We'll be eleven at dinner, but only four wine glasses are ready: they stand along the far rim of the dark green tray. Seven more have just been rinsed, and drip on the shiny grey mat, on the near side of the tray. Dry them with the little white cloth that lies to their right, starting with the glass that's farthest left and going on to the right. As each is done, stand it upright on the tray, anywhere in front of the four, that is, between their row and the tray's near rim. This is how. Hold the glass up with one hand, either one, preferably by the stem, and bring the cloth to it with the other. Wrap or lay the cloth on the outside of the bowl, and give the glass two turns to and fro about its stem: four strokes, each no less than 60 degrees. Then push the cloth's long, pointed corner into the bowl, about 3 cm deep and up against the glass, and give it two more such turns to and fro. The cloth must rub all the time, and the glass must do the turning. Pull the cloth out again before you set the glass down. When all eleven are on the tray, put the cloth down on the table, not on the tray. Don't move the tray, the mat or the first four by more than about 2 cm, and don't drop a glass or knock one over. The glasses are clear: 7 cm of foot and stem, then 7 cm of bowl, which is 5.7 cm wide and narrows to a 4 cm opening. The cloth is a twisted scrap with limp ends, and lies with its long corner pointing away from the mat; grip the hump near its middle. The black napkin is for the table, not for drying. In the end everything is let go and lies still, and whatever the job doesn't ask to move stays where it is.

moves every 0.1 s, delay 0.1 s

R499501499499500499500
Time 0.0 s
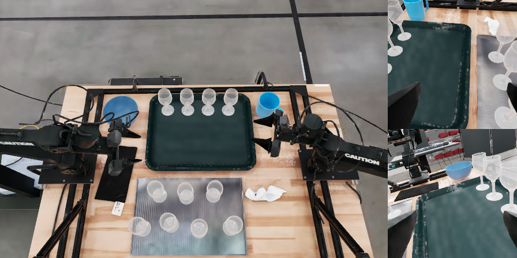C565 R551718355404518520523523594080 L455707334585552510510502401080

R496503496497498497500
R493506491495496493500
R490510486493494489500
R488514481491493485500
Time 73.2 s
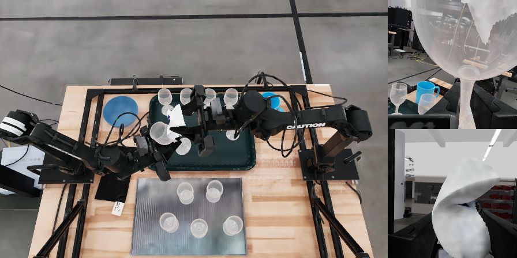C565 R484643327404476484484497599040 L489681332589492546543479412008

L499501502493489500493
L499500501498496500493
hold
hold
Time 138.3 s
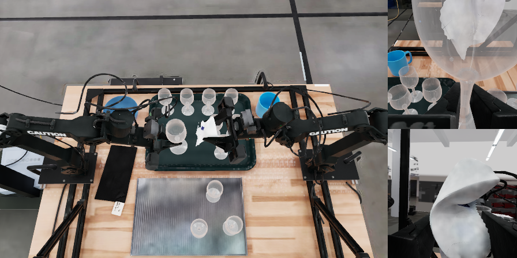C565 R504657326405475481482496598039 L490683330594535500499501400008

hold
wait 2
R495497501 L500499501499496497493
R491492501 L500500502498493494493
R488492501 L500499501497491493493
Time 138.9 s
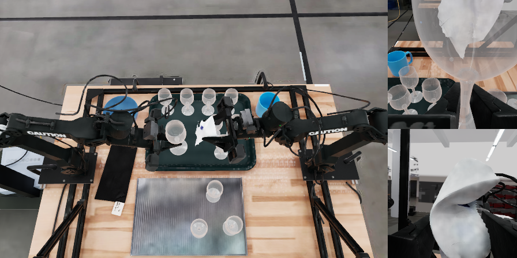C565 R503656326405475481482496598039 L490683330594533502502501400008

R491495501 L500499501498493495493
R491495501 L500498501498493495493
R490493501500499500500 L499500501497492494493
R487492501 L499499501497490493493
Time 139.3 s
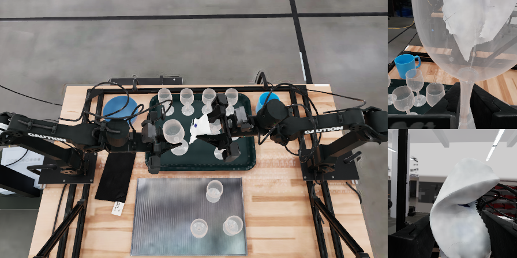C565 R499653326405475481482496598039 L490683330596526511512498401008

R491494501 L499499501498493495493
R491494502 L500499501498493495493
R490493501 L500501501498492494493
R488492500500499500500 L499500501497491493493
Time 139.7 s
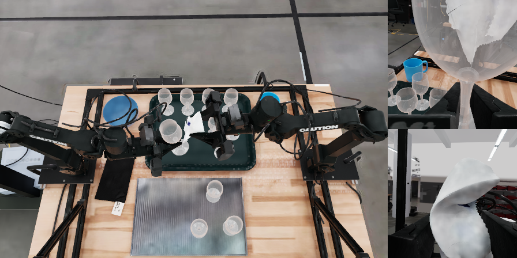C565 R496651326405475480480496598039 L490683330596520520521495402008

R492495500 L500500501498494496493
R492495501 L500500501498494496493
R492493501 L500499501498493495493
R491494501 L499499500498493495493
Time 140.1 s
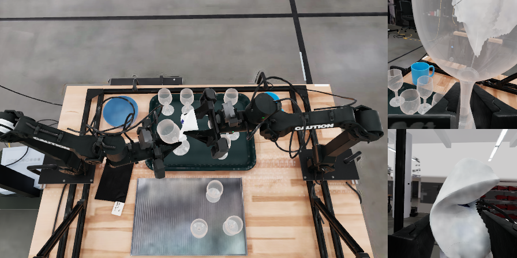C565 R491648326405475480480496598039 L490683331595512530532489406008

R491496500 L499500501498493496493
R493496501 L499500501498494496493
R494496501500499500500 L500500501498495496493
R494497501 L500500500499496497493
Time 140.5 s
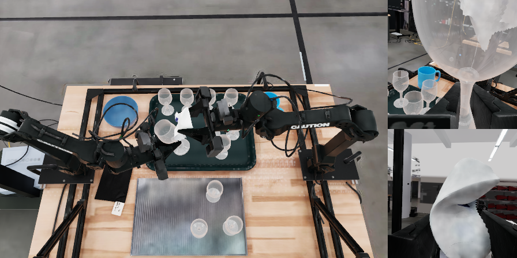C565 R488646326405475480480496598039 L489682331592507538539485409008

R495496500 L500500500499496497493
R495497501 L500501500499496498493
R495498500 L500500501499496498493
R495498501 L500500501499497498493
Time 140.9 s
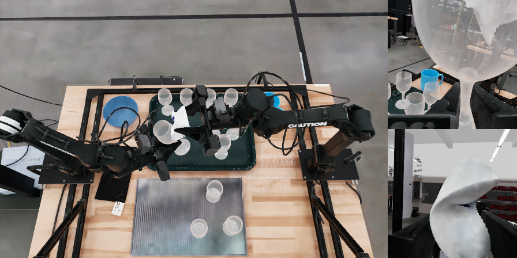C565 R486644326406475478479496598039 L489682331590504543543482412008

R496498501 L500499500499498497493
R497497500 L500500500499497498493
R496499500 L500500500499497498493
R497499500
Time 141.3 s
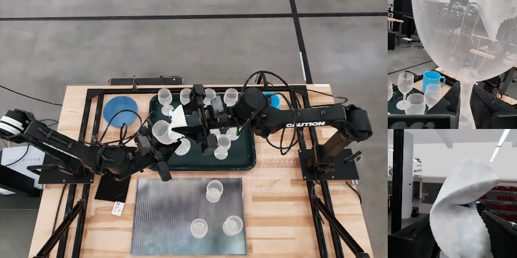C565 R485643326406475478479496598039 L489682331588502547546480414008

L499499501498493495493
L499501501497488492493
L499500500501498493493
L500499499507511497493
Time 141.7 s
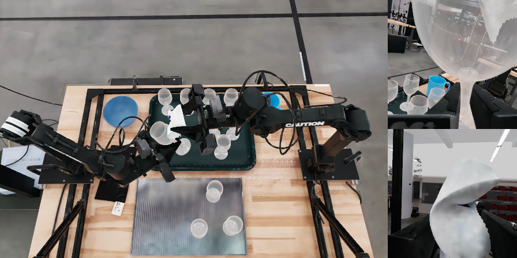C565 R484643326406475478479496598039 L488682332583496555552474419008

L501500498511519500493
L502499497511519500493
L501499497511519500493
L501499497511519500493
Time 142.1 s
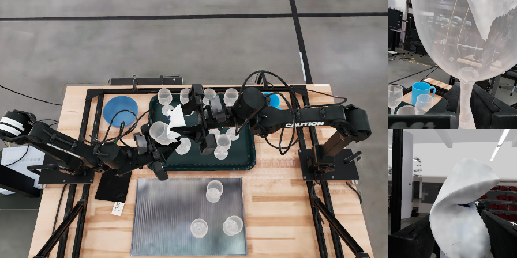C565 R484643326406475478479496598039 L489682331594490533532485406008

L500500497511519500493
L500499497511518499493
L500500496510518500493
L500500497511519500493
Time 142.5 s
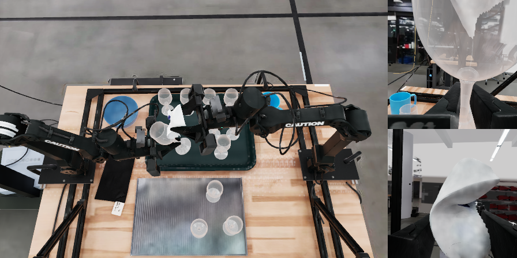C565 R484643326406475478479496598039 L490682330599487507507499400008

L500500496511519500493
L500500497511519500493
L500499496511519500493
L500501497511519500493
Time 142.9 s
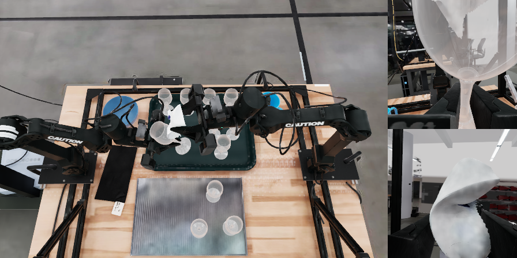C565 R484643326406475478479496598039 L490682329598488483484510402008

L499500497511519500493
L499501497510518500493
L499500498510518500493
L499500497511519500493
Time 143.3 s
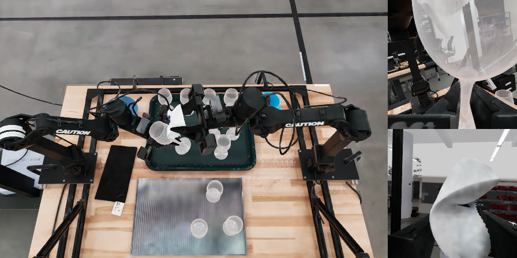C565 R484643326406475478479496598039 L490682328590492456459524412008

L500499499503504500493
L501499501494489499493
L502500503489481500493
L501499503489481500493
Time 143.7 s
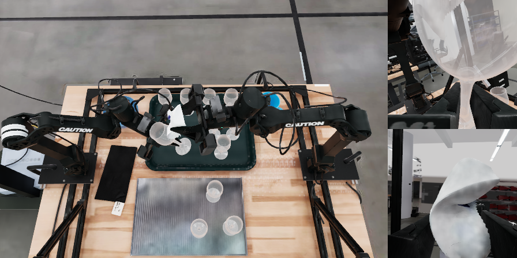C565 R484643326406475478479496598039 L490682328588493453456526414008

L500500502489482500493
L500500502489482500493
L501499504489481500493
L500499504489481500493
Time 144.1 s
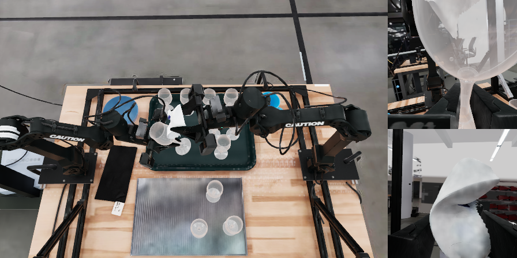C565 R484643326406475478479496598039 L490682329597488478480513403008

L500499503489482500493
L500500503489481500493
L500501503489481500493
L499500503489481500493
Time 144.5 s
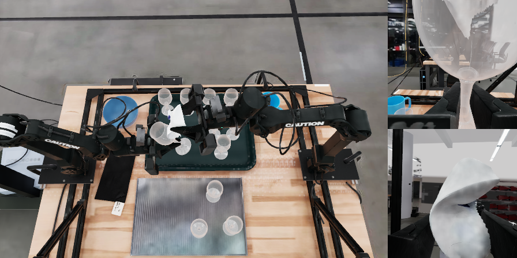C565 R484643326406475478479496598039 L490682330599487506506499400008

L499499503489482500493
L499500502489482500493
L500500503490481500493
L499500503490481500493
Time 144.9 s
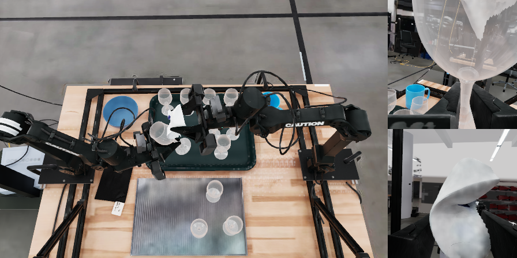C565 R484643326406475478479496598039 L489682331594490533531485406008

L499501503489481500493
L499501502489482500493
L499500502494489500493
L500499500498496500493
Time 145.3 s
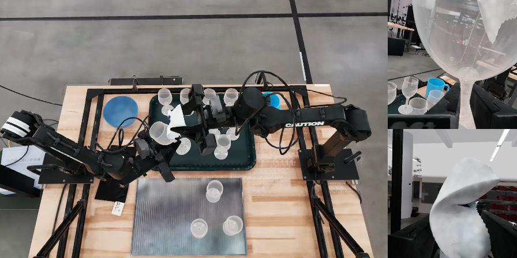C565 R484643326406475478479496598039 L488682332583495556553474419008

hold
hold
hold
L501500499504508500493
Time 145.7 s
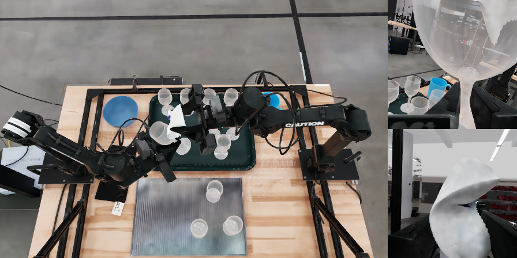C565 R484643326406475478479496598039 L489682332582496557554473420008

L501500498508515500493
R499502501 L501500498511518500493
L501499497511518500493
L500499498511518500493
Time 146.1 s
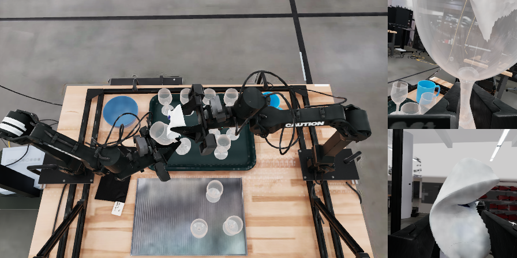C565 R484643326406475478479496598039 L489682331591491540538482409008

L500500497511519500493
L500499497511519500493
L500499497511519500493
L500499497511519499493
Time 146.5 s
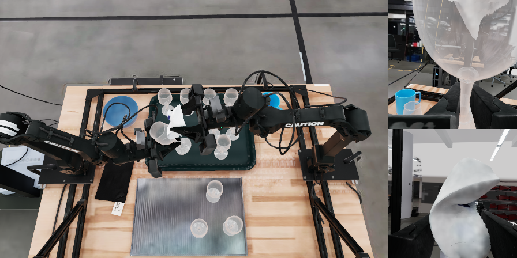C565 R484643326406475478479496598039 L490682330598488517516493402008

L500500497511518500493
L500500497511518500493
L500500497511519500493
L499500497510519500493
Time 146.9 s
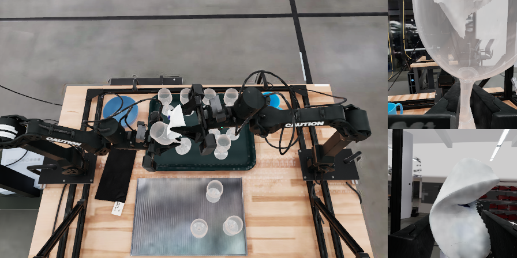C565 R484643326406475478479496598039 L490681329598488486487509401008

L499500497510519500493
L499500497511519500493
L499500498511518500493
L499501497511518500493
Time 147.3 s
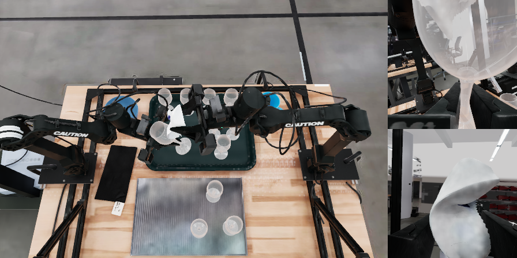C565 R484643326406475478479496598039 L490681328592491463465520409008

L499500498511518500493
L500500500502504500493
L500500501493490500493
L501500502489481500493
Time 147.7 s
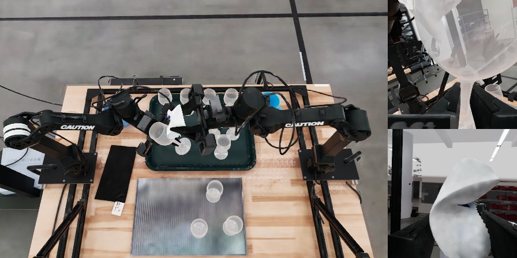C565 R484643326406475478479496598039 L489682327584495447450529418008

L501499503490481499493
L501500503489481500493
L500500503489482500493
L499500502489482500493
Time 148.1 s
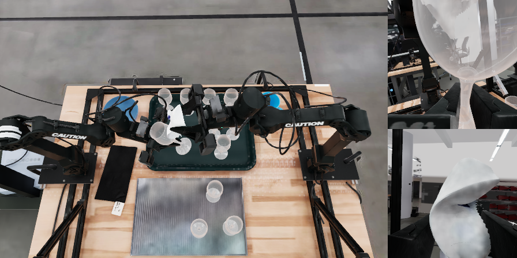C565 R484643326405475478479496598039 L490682329595489472474516405008

L500499503489481500493
L500500503489481500493
L499500504489481500493
L499501504489481500493
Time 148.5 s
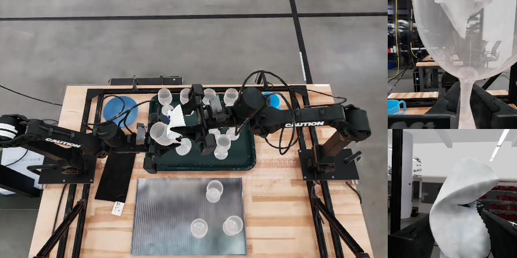C565 R484643326405475478479496598039 L490682329599487499499502400008

L500499504489481500493
L500500503490481500493
L499501503490481501493
L499501503489481500493
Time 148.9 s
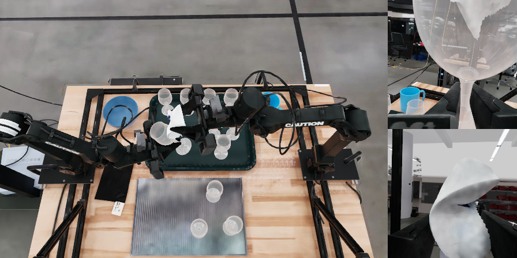C565 R484643326405475478479496598039 L490682330597488523522490403008

L499500503489481500493
L498501503489481500493
L498500503489482500493
L499501502494489500493
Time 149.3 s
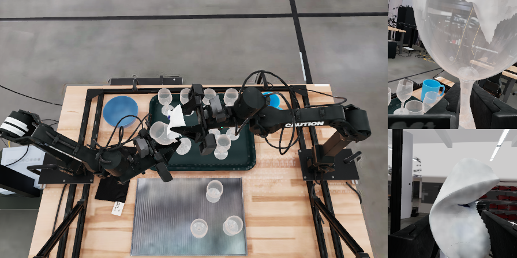C565 R484643326405475478479496598039 L489682331585494552549476416008

L500500500498496500493
hold
hold
hold
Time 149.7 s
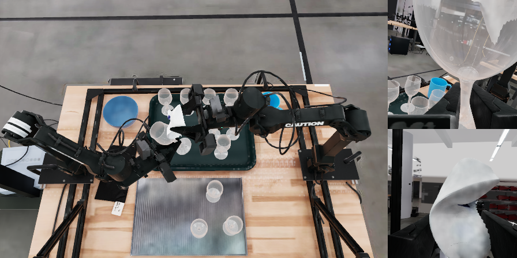C565 R484643326405475478479496598039 L489682332582496557554473420008

hold
R498495500 L500500500500500498493
R496488499 L499499501500500496493
R495485499 L499501500500500495493
R495486499 L500501500500500495493
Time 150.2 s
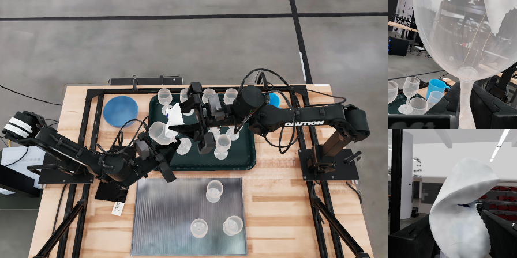C565 R483640326406475478479496598039 L488682332582493557553471421008

R495487499 L500500499500500495493
R495486499 L500499500500500495493
R496487499 L500500500500500495493
R494488499 L499500500500500495493
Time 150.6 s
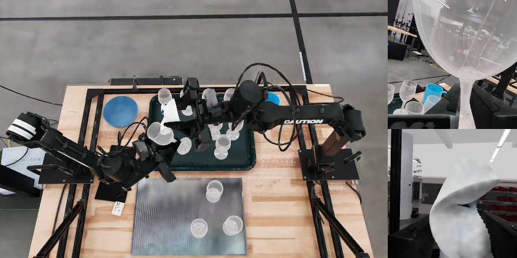C565 R481636326406475478479496598039 L488682332581488558552468421008

R491489499 L499500500500500495493
R490489501 L500500500501500494493
R491488500 L500500500500500494493
R491488501 L499500499500500494493
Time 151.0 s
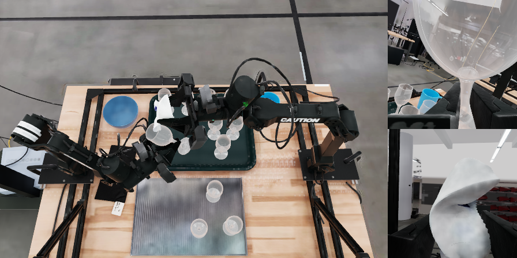C565 R477631326406475478479496598039 L488682332580481558549464421008

R491487500 L499500499500500495493
R494492501 L500499500500500496493
R496503500
R496512499
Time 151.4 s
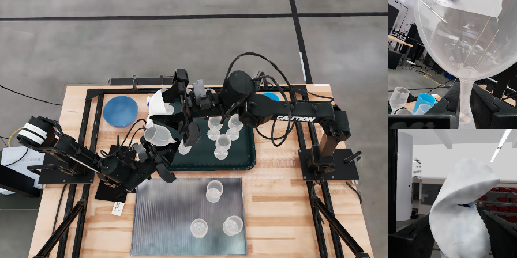C565 R474627326406476478479496598039 L488682332578477558547461421008

R495514500
R494514500
R494514500
R497514500
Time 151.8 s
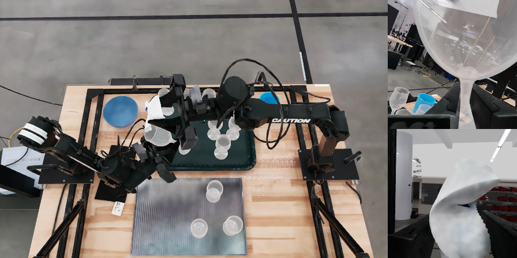C565 R472633326406476478478496598039 L488682332578477558547461421008

R499513500
R499512501
R500510500
R499510500
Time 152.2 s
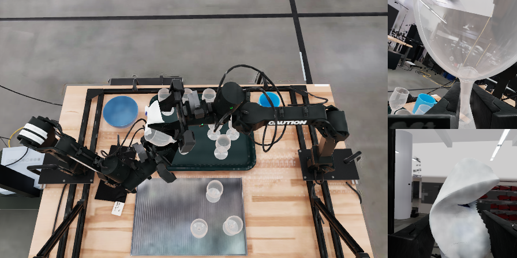C565 R472638326405476478479496598039 L488682332578476558547461421008

R500508500
R500507500
R500508500
R500505500
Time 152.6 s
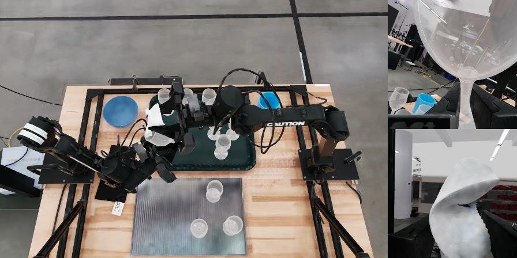C565 R471641326405476478479496598039 L488682332578476558547461421008

R500505500
R500503500
R499503500
R498503500
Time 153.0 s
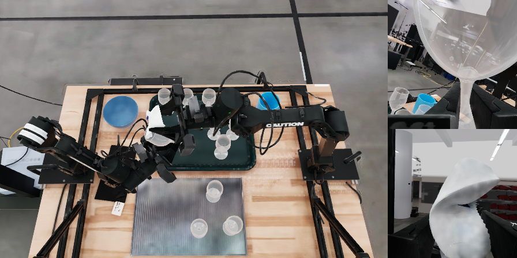C565 R471643326405476478479496598039 L488682332578476558547461421008

R498504500
R497505501
R498503500
R498504500
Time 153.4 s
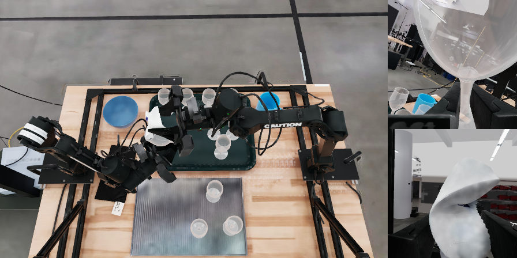C565 R470645326405476478479496598039 L488682332578476558546461421008

R498503499
R498502499 L500500499506507500493
L500500498512513500493
L500499497515516500493
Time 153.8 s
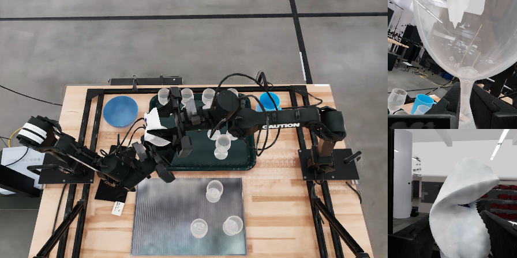C565 R470646326405476478478496598039 L488682332581474552542465416008

L501498498515515499493
L501499498515515499493
L500499498515515500493
L500498498514516500493
